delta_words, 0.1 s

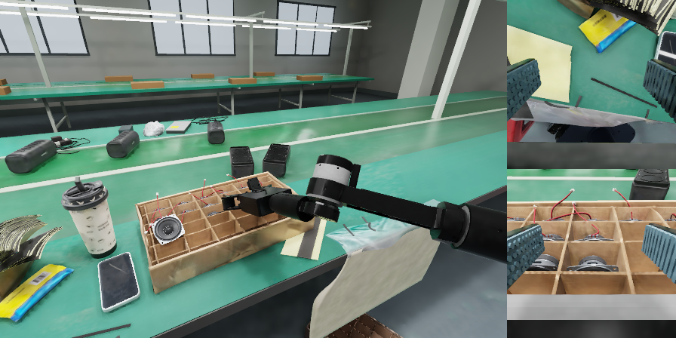R -41 378 609, -45 40 80, 87 1 49, 82. L -494 301 251, -1 96 28, 76 -18 62, 84. Base. Camera 495, 0 43 90, 100 -1 0

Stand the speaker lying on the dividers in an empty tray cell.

R right 29 up 33 near 4 tipaway 0 open 2 L right 0 tipaway 0
